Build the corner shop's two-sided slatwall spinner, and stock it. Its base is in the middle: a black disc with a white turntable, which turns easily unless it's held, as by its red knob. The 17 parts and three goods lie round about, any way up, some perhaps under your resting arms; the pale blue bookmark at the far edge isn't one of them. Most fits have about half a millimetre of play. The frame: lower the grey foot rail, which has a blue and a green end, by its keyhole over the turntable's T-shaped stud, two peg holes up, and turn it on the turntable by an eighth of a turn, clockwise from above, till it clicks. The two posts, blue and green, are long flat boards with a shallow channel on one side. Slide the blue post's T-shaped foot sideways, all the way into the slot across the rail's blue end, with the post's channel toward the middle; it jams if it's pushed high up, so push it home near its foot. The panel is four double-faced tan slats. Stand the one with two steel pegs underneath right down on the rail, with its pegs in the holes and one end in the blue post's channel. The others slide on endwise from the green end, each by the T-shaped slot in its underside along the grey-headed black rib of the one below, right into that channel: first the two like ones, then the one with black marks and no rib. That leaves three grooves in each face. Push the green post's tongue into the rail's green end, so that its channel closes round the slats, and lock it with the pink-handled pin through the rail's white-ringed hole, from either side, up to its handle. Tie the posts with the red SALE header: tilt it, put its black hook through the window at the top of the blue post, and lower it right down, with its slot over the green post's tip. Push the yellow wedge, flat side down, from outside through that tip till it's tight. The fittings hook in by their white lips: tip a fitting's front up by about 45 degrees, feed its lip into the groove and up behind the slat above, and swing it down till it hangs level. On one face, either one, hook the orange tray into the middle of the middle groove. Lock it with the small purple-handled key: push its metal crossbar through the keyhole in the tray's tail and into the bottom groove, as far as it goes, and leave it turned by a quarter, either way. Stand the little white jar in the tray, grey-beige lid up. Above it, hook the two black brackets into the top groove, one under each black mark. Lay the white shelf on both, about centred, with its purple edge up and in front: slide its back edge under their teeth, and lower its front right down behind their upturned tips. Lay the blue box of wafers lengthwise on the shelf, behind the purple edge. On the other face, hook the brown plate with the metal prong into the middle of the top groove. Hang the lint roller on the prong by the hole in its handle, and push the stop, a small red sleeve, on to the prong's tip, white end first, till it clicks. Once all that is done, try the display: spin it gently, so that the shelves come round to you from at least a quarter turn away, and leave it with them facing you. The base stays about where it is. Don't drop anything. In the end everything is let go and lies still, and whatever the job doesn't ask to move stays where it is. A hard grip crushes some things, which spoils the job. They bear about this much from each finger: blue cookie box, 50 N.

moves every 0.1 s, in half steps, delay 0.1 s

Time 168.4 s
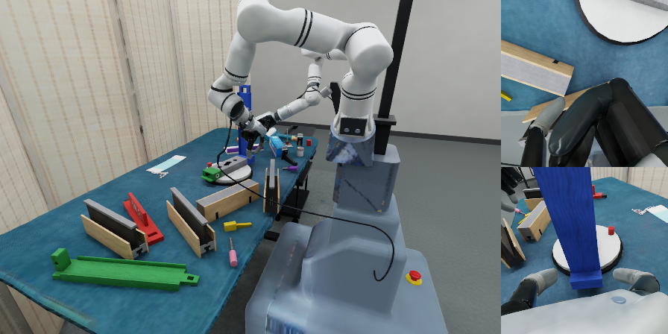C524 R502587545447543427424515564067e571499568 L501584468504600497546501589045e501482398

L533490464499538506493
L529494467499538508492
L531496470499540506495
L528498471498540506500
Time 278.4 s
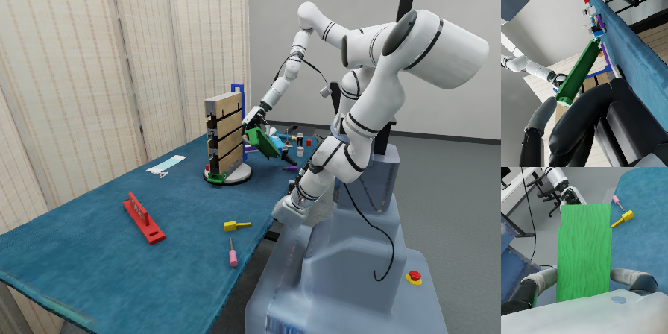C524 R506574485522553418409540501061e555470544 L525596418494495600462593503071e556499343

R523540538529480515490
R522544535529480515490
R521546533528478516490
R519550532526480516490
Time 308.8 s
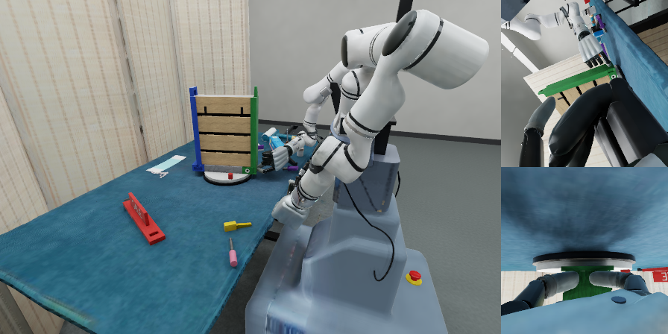C524 R505613501414550508490498401012e573544545 L525596418494495600462593503073e556499343

R491500505
R492500509
R492500509
R492500509
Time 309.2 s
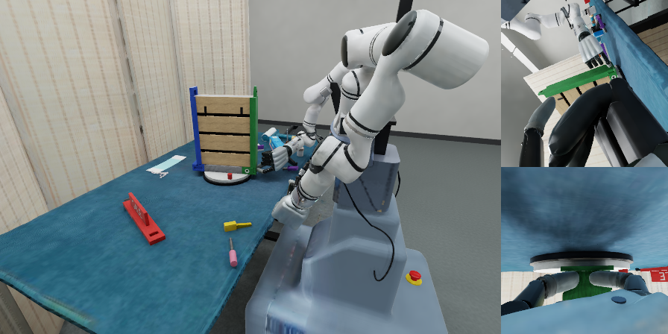C524 R505613501414550507491497400012e573543546 L525596418494495600462593503073e556499343

R492500509
R492500509
R492500509
R492500509
R492500509
R492500509
R492500509
R492500509
R492500509
R513490501502508501500
R534482493503512499500
R556462500496504489500
R565446517491496485500
R565426530492488483500
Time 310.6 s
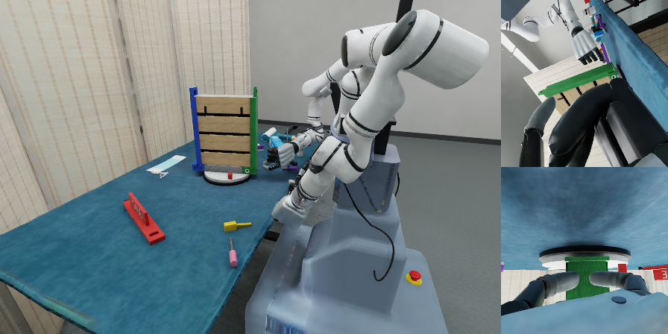C524 R513607501416553510486498401012e572535553 L525596418494495600462593503073e556499343

R569414527492482479500
R561402520491480476500
R558398512491478475500
R547394496494478473506
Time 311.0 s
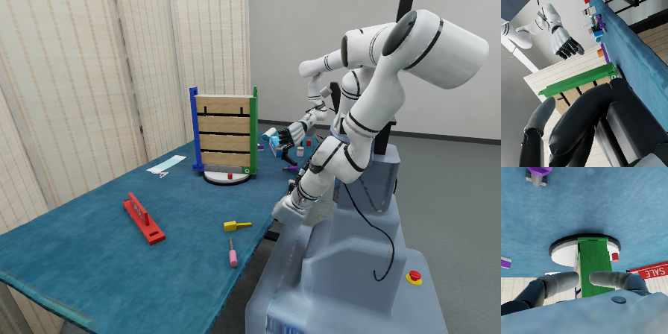C524 R526589505425567496498492400012e568513563 L525596418494495600462593503073e556499343

R538392488497478472506
R524388474500480474515
R513390464503482477514e496352459
R499394452507486479522e509354443
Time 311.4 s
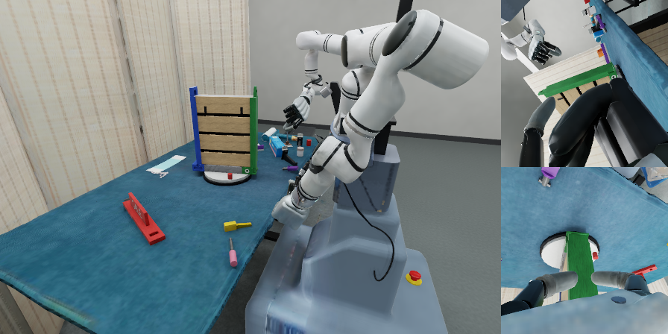C524 R533567502443581485510489401018e564483559 L525596418494495600462593503074e556499343

R485396448512490481517
R473400442515496485522
R462406442520500489518
R449414441525506493523
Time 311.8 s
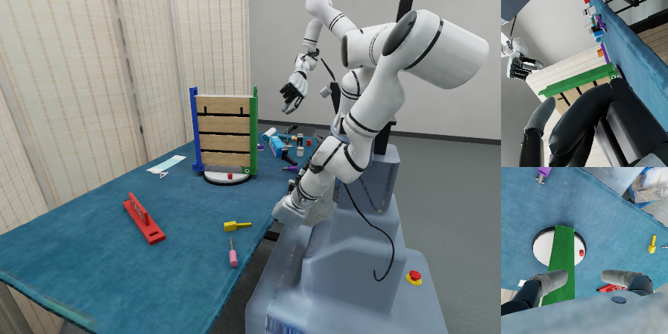C524 R530547491458590490513495401042e569456544 L525596418494495600462593503074e556499343

R438418441529512497518
R431428448530518500522
R421436455531520505517
R424452469528520506520
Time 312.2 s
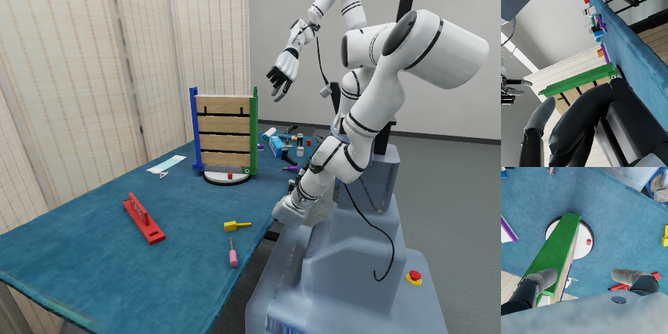C524 R517532479464593513501514401067e581440527 L525596418494495600462593503074e556499343

R431464479528518506516
R448480489522514505509
R443482495519516506508
R436486501521522502508
